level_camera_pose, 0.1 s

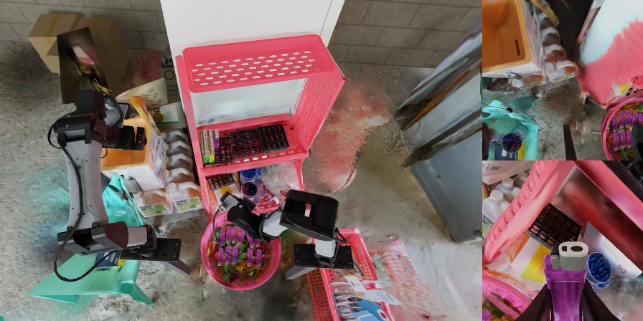R -25 979 361, -39 53 75, 62 -45 64, 21. L -348 678 448, 4 88 47, 100 -1 -6, 98. Camera 981, 0 88 48, 100 0 0
R494745340461553575562455564021 L413669362504588547600499494098

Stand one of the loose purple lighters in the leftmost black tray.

R492728350465538586589484543015
